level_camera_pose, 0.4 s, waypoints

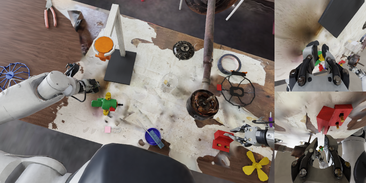R 440 741 8, -43 90 11, -26 0 -97, 17. L -203 749 243, 43 85 30, 74 -52 44, 8. Camera 833, 0 96 27, 100 0 0
R610685252457590511474500403017 L449687311543585530574448544008

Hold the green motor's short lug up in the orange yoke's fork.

R610685252458590511474500403016 L442681306560575528574435518011
